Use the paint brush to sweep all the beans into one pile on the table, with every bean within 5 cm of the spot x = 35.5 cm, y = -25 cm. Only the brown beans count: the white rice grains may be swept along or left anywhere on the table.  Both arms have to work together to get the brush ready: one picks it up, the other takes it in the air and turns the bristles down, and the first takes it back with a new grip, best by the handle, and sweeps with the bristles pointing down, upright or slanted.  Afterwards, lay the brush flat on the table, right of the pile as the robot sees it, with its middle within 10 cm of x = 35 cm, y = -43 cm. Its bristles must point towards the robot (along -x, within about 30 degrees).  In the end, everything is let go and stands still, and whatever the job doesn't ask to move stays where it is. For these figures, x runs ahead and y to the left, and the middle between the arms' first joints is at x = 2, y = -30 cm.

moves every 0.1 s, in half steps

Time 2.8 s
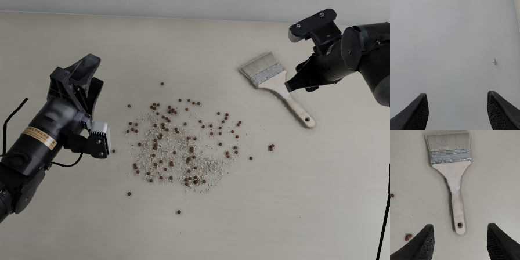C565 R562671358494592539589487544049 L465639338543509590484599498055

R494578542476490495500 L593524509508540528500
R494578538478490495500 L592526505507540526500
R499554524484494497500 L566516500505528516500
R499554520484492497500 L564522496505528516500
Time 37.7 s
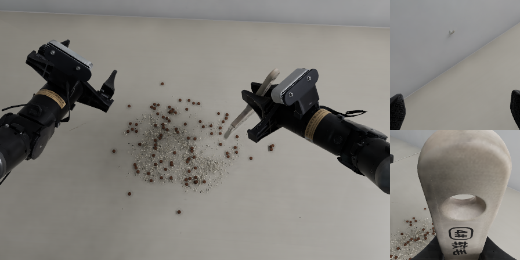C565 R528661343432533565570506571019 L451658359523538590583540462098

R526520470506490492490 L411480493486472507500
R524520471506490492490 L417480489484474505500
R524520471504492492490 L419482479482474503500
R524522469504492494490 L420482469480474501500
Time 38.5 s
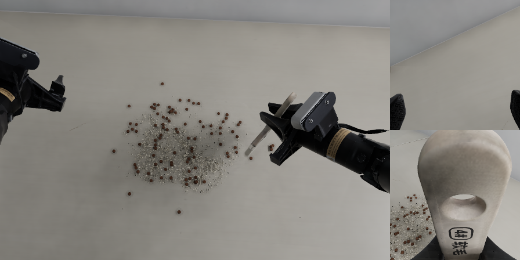C565 R537668335430535562566499575019 L426654349497557582591536478098

R525528475498494496490 L450482439477484491500
R527530476498494498490 L464482428475488487500
R525532477496496498490 L474482425475492487500
R523534479494496500490 L494478422477500483500
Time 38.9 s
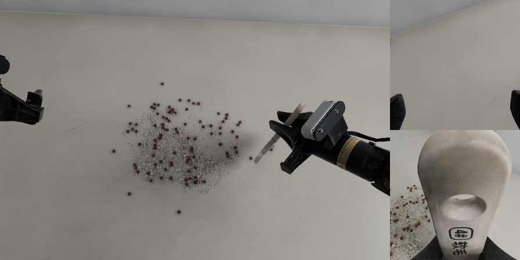C565 R541671333430536561565498576019 L420652339495566575594528482098

R521532481494496500490 L510476421479506481500
R521532483494496500490 L521472419481510479500
R517528483494496500490 L534468422485516481500
R513524483 L540468430489518483500
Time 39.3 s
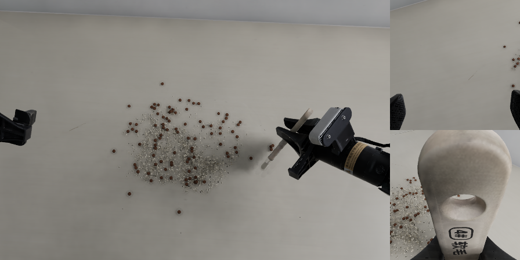C565 R546676331429538560564500576019 L422647325506575566596514476098

R509520485 L543470439493520484500
R505518486 L535474452495516486500
R501512488 L530476462497514488500
R499510490 L526478470500514492500
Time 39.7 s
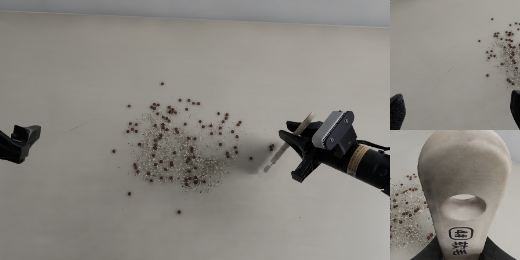C565 R547677331429538559564500577019 L428644317517576562595505468098

R497508490 L523480477502512494500
R497508490 L519482481502510496500
R497506490 L515484485502508496500
R497506490 L513484485502508496500
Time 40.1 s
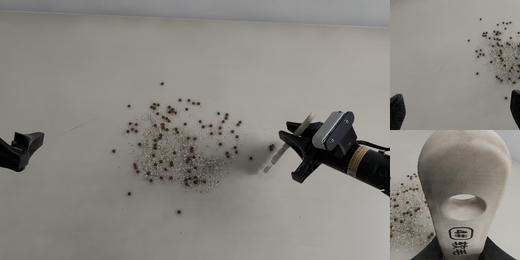C565 R547678330429538559564500577019 L430642313522576562593503464098

R498506492 L513484487502508496500
R498504496 L513484487502508496500
L513486489502508498500
L510490493
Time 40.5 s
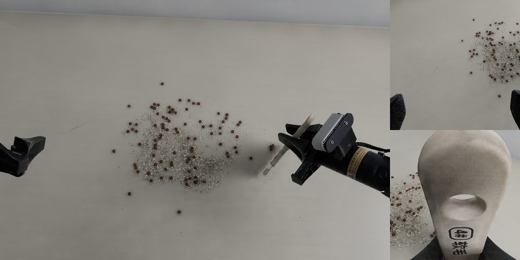C565 R547678329428538558563501577019 L432641311525575561592501461098

L506492498
L504492500
L504492500
L504492500
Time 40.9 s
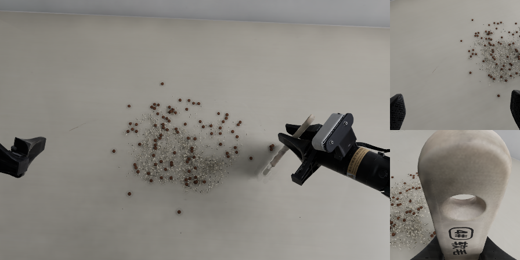C565 R547678329428538558563501577019 L432641311525575561592501460098

L502494500
hold
hold
hold
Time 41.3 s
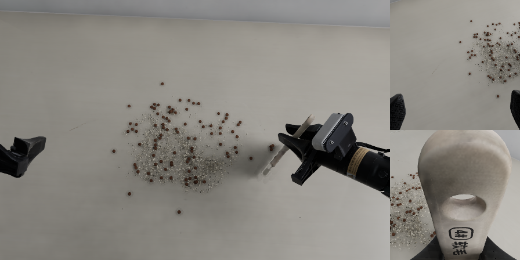C565 R547678329428538558563501577019 L432640311526575561591501459098

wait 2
R500520492
R497540484
R476534501
R457514526502502502490
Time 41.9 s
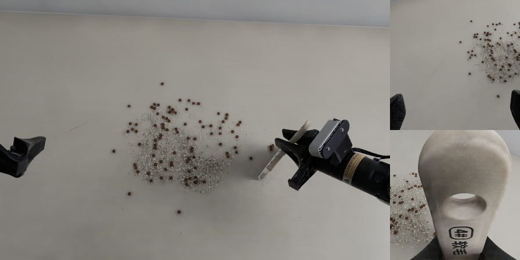C565 R544681329427536558563501578019 L432640311526575561591501459098

R442512541
R435512550500502498490
R458512538
R458512540
